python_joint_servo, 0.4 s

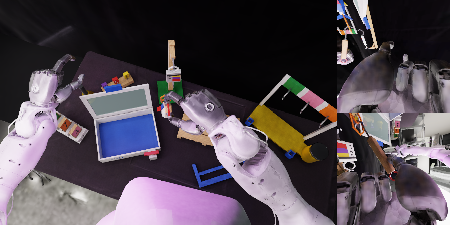R joints 63 -32 36 111 -106 15 -7, 419 101 364, 11 75 -66, -80 -33 -51, 17, tips -48 -81 193, -45 -107 194, -27 -77 97, -7 -80 91, 11 -88 81. L joints -11 -63 101 97 -98 -38 12, 484 431 311, 87 -35 -34, 48 49 73, 49, tips -53 66 196, -52 124 196, -27 77 97, -6 80 92, 12 87 83. Camera 179 28 1032, 32 10 -94, 28 -96 0
right.servo_j([1.107, -0.566, 0.624, 1.934, -1.858, 0.256, -0.130])
right.gripper.move(0.017)
right.move_thumb(-0.048, -0.081, 0.193)
right.move_index(-0.045, -0.107, 0.194)
right.move_middle(-0.027, -0.077, 0.097)
right.move_ring(-0.007, -0.080, 0.091)
right.move_little(0.011, -0.088, 0.081)
left.servo_j([-0.200, -1.098, 1.755, 1.687, -1.702, -0.662, 0.212])
left.gripper.move(0.049)
left.move_thumb(-0.053, 0.066, 0.196)
left.move_index(-0.052, 0.124, 0.196)
left.move_middle(-0.027, 0.077, 0.097)
left.move_ring(-0.006, 0.080, 0.092)
left.move_little(0.012, 0.087, 0.083)

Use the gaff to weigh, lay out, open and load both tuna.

right.servo_j([1.105, -0.584, 0.634, 1.924, -1.851, 0.255, -0.102])
right.gripper.move(0.000)
right.move_thumb(-0.048, -0.080, 0.194)
left.gripper.move(0.050)
